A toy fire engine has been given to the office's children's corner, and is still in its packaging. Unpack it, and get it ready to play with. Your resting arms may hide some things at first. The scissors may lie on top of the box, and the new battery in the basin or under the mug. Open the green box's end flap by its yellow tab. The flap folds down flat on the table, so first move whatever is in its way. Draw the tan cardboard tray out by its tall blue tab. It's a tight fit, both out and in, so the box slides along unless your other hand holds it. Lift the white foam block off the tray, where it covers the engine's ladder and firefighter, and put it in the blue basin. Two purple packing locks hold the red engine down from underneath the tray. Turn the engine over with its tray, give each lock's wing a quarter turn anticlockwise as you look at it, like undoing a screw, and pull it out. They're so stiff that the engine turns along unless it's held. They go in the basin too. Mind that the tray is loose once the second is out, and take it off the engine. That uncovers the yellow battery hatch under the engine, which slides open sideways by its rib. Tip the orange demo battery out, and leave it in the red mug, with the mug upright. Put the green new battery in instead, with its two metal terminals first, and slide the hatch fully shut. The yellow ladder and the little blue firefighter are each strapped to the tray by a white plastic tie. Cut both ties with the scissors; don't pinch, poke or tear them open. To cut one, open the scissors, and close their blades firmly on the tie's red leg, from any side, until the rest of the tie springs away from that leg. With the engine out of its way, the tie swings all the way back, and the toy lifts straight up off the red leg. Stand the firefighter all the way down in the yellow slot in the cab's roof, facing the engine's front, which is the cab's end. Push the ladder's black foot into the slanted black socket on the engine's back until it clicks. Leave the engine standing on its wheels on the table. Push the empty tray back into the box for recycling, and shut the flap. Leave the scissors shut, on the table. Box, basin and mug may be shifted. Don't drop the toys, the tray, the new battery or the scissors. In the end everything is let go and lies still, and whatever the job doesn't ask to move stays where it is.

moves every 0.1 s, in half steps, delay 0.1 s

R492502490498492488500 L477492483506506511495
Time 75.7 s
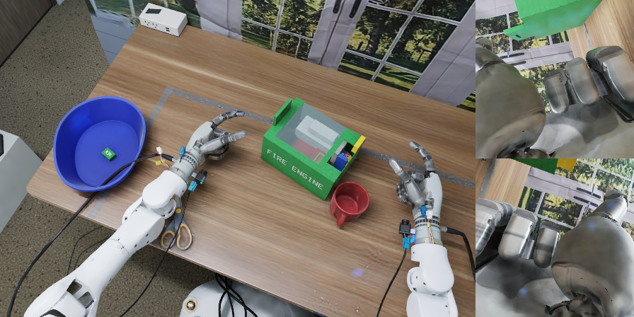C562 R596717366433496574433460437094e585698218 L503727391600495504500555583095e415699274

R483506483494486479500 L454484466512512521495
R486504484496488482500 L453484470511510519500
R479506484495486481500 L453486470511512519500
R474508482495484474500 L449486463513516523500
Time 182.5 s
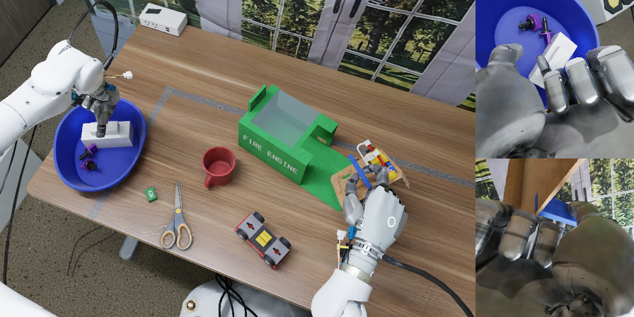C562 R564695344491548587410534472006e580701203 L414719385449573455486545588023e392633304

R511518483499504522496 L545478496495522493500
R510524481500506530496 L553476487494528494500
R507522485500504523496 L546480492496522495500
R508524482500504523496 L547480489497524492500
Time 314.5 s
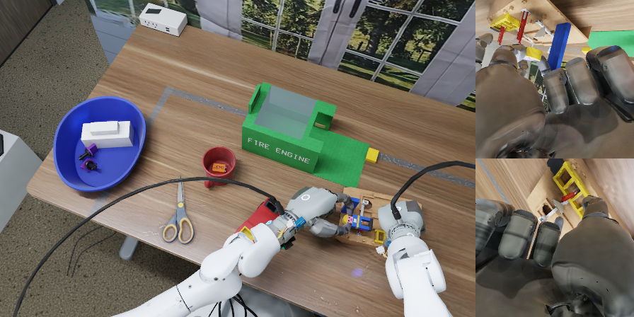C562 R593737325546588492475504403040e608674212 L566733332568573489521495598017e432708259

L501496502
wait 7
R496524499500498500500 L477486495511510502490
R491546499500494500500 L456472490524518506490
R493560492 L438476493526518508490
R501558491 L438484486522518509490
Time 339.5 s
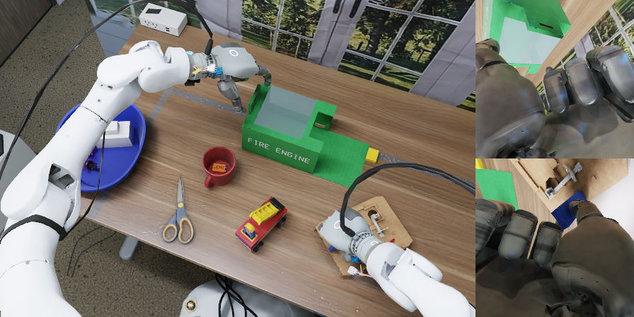C562 R557735317534592517549498413008e617652217 L507705404514599505556488582081e419661315

R502500470500464500495 L505534545480468497500
R504500471501464497495 L504540541479468495500
R505500473501464497495 L501528521486480497500
R506500476500464500495 L498514505496494499500
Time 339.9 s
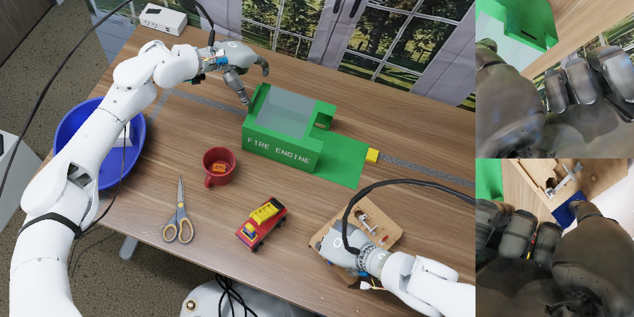C562 R557735310529592526571498429008e618648215 L508711412517598495538498592084e424663316

R510498481500464500495
R514498486499464498495
R513498489499464498495
R514498491500464500495e497512520
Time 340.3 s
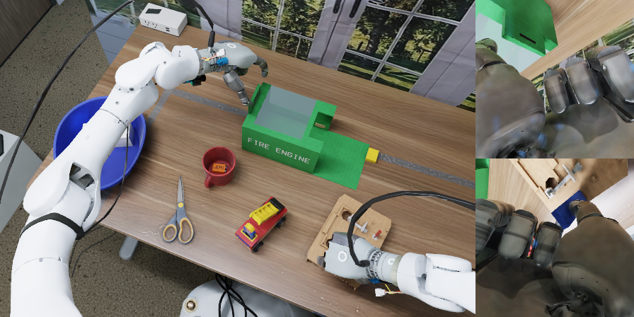C562 R558735306520592533587498451008e618647217 L508711412517598495538498592084e425663316

R514498493500464500495e495514523
R513498495500466500495
R513498500500466500495
R514498503500464500495
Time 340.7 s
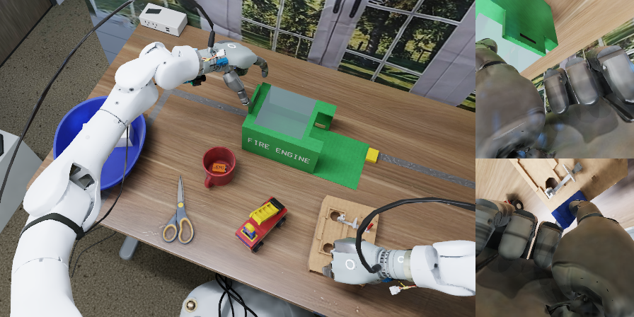C562 R560735304511592537597498476008e617649223 L508711412517598495538498592084e425663316

R515498505500464500495
R515498507500466500495
R508498506500480500495
R506502506498486501495
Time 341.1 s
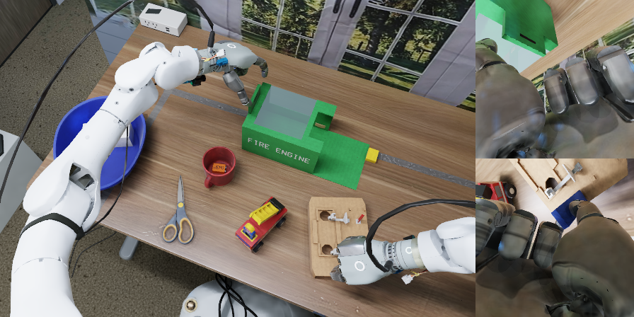C562 R563735305503592539600498499008e616649230 L508711412517598495538498592084e425663316

R508508506498480501495
R504506505500488500495
R503506501
R504504501e501488504
